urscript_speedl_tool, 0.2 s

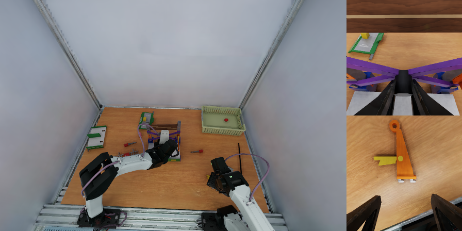R 233 805 192, 9 98 18, 87 1 -50, 65. L -56 778 448, -2 48 88, 100 3 1, 20. Camera 895, 0 77 63, 100 0 0

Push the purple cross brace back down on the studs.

speedl(in_tool([0.000, 0.000, 0.000, 0.00, 0.00, 0.00]), a=5) # right
rq_move(73) # right
speedl(in_tool([-0.001, 0.008, 0.000, -0.03, -0.01, 0.00]), a=5) # left
rq_move(130) # left
